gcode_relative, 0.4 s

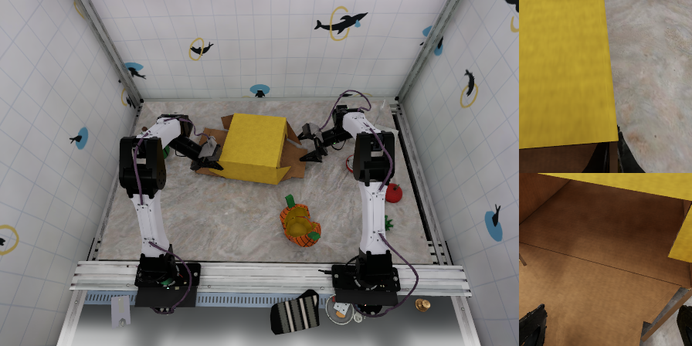R 460 -130 49, -9 88 -47, 99 11 2, 91. L 359 166 79, -19 -74 -64, -97 25 1, 3. Camera -165 -14 946, 50 4 -87, 2 -100 -3

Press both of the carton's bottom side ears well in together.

T1 G91 G1 X-0.6 Y0.1 Z0.0 A0.2 B-0.1 C0.0 S91.9
T2 G91 G1 X0.0 Y0.0 Z0.0 A0.0 B0.0 C0.0 S0.0
